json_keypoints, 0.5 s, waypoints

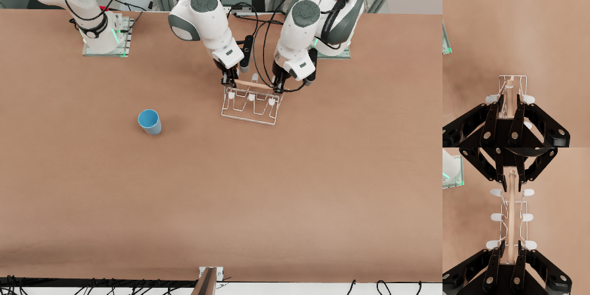R 309 73 175, 5 27 -96, 98 -20 0, 36. L 338 227 175, 0 0 -100, 98 -19 0, 36. Camera 867 28 1039, -33 0 -95, -1 100 0
{"right": {"points": [302.2, 39.9, 290.3, 281.2, 78.0, 175.0, 336.1, 67.0, 175.0]}, "left": {"points": [338.1, 227.0, 294.7, 365.6, 221.6, 174.7, 310.3, 232.2, 174.7]}}

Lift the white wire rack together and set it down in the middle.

{"right": {"points": [301.3, 38.5, 290.6, 280.3, 76.2, 175.2, 334.9, 65.3, 175.1]}, "left": {"points": [336.7, 228.4, 295.7, 364.4, 223.8, 175.7, 309.4, 234.1, 175.7]}}
